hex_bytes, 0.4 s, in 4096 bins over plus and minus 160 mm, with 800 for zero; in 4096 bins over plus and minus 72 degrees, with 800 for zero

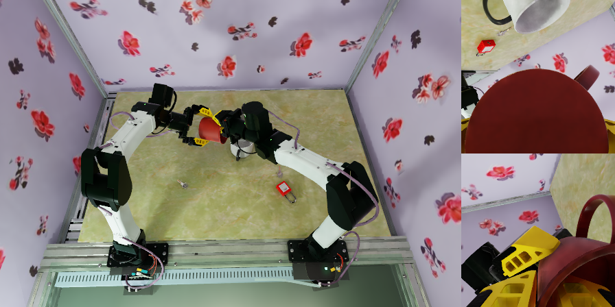R -49 700 540, -76 31 57, 16 94 -29, 10. L -81 736 530, 90 43 4, 17 -44 88, 79. Camera 947, 0 86 51, 100 0 0

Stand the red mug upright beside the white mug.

8077F67F68047FC81EFFF7F78098037FB80381800B
